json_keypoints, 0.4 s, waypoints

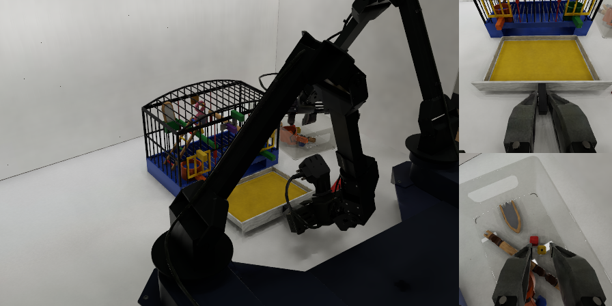R 463 -328 38, 51 -32 -80, -52 -85 1, 27. L 139 -28 31, 84 4 -54, 4 -100 -1, 12. Camera -485 553 668, 72 -48 -50, -56 -83 0
{"right": {"points": [402.3, -290.0, 133.9, 475.4, -308.5, 37.7, 451.1, -348.4, 38.2]}, "left": {"points": [38.2, -32.9, 95.1, 139.9, -44.4, 30.4, 138.7, -12.6, 30.8]}}

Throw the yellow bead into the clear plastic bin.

{"right": {"points": [402.6, -287.9, 134.7, 476.5, -305.3, 38.8, 451.8, -346.6, 39.3]}, "left": {"points": [46.8, -30.5, 100.0, 147.9, -37.3, 35.0, 147.2, -17.3, 34.9]}}
